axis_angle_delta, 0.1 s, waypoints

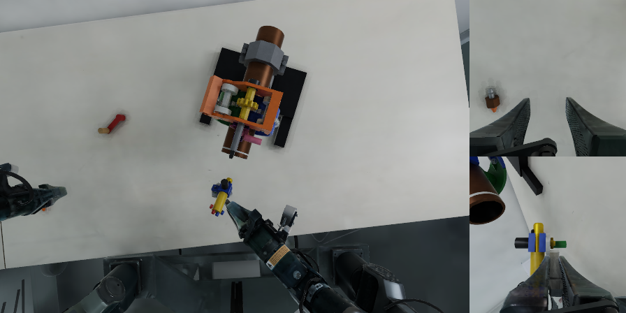R 186 -2 133, 63 62 -47, -61 1 -80, 12. L 237 472 70, 8 -12 -99, 23 -96 13, 47. Camera 296 -17 696, 2 1 -100, -5 -100 -1

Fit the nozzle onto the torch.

right position: 0.0 0.0 0.0; rotation: 0.53 0.78 -0.32 0.5; gripper: 0.0
left position: -1.9 5.6 -0.9; rotation: 0.83 0.42 -0.36 5.9; gripper: 4.7
